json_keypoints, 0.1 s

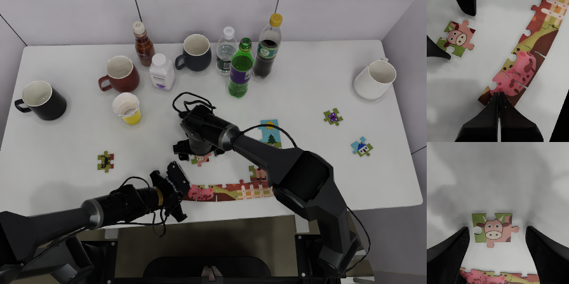R 273 10 18, -1 -1 -100, 14 -99 1, 72. L 164 63 14, 27 -45 -85, -85 -53 2, 0. Camera -3 -2 848, 35 -3 -94, -2 -100 2
{"right": {"points": [273.5, 12.0, 138.2, 265.9, 56.1, 17.7, 279.2, -35.2, 18.7]}, "left": {"points": [132.0, 117.6, 116.1, 155.7, 57.7, 14.3, 172.6, 68.3, 14.0]}}

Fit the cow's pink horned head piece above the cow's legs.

{"right": {"points": [273.1, 11.5, 130.3, 265.9, 57.1, 10.2, 280.2, -34.5, 10.4]}, "left": {"points": [129.8, 123.4, 110.7, 151.6, 67.0, 6.6, 168.4, 77.8, 6.2]}}
